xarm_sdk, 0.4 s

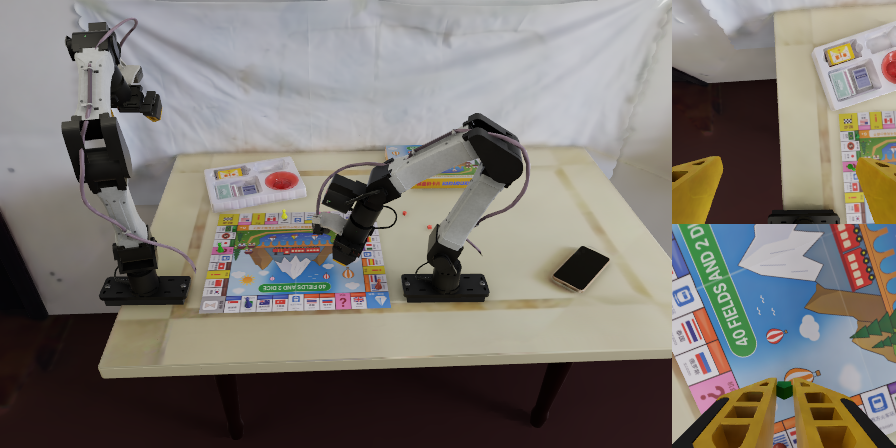R 57 -107 64, 11 34 -93, 95 -32 -1, 10. L 270 389 329, 48 -1 -87, -3 -100 0, 94. Camera -917 -80 923, 79 -1 -61, -1 -100 0
right.set_servo_cartesian([56.7, -106.7, 63.6, -179.4, -21.0, 70.9])
right.set_gripper_position(91)
left.set_servo_cartesian([269.5, 388.6, 328.9, 179.8, -29.0, -1.4])
left.set_gripper_position(850)

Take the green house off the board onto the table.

right.set_servo_cartesian([145.8, -207.3, 58.1, -179.6, -20.3, 40.9])
right.set_gripper_position(0)
left.set_servo_cartesian([269.6, 388.6, 329.1, 179.8, -29.0, -1.5])
